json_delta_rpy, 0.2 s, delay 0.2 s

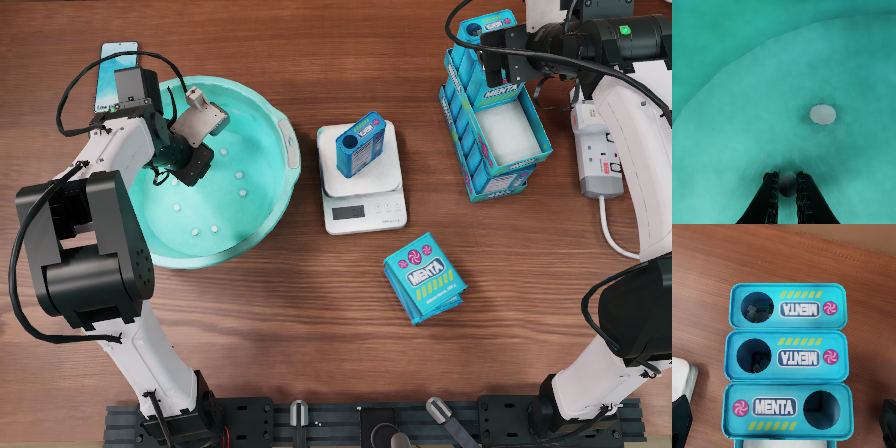R 481 -191 239, 57 17 -80, 28 -96 0, 88. L 424 282 18, 26 -21 -94, -62 -78 0, 8. Camera 25 43 903, 30 1 -95, -1 -100 -2

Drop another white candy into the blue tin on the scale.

{"left": {"position": {"x": -4.7, "y": -11.8, "z": 28.7}, "rotation": {"roll": 0.5, "pitch": 0.9, "yaw": 1.2}, "grip": 0.00}}
